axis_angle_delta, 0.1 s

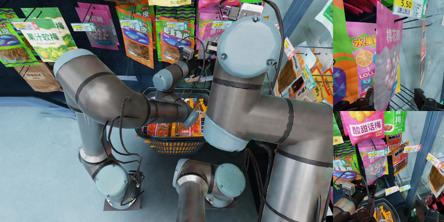R 260 -173 823, 71 -29 -64, -38 -93 0, 70. L 553 -168 575, 72 -66 -21, -68 -74 -1, 70. Camera -154 24 1172, 55 -1 -84, -2 -100 0

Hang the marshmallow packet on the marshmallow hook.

right position: 0.0 0.0 0.0; gripper: 7.0
left position: 2.3 -1.0 -0.1; rotation: 0.00 0.04 -1.00 2.6; gripper: 6.7
